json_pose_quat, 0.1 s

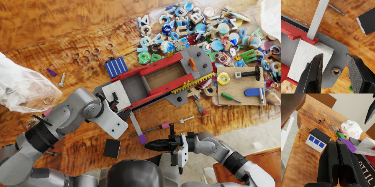R 131 -26 92, -8 100 0, 86 7 51, 0. L 209 83 139, -2 -27 -96, -77 62 -16, 29. Camera 117 -2 846, 23 1 -97, 4 -100 0
{"right": {"position": [0.131, -0.026, 0.092], "rotation": [0.374, -0.326, -0.629, -0.598], "gripper": 0.000}, "left": {"position": [0.209, 0.083, 0.139], "rotation": [0.066, 0.419, -0.898, 0.119], "gripper": 0.029}}

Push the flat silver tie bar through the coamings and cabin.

{"right": {"position": [0.138, -0.023, 0.091], "rotation": [0.374, -0.328, -0.631, -0.596]}, "left": {"rotation": [0.066, 0.420, -0.897, 0.119]}}
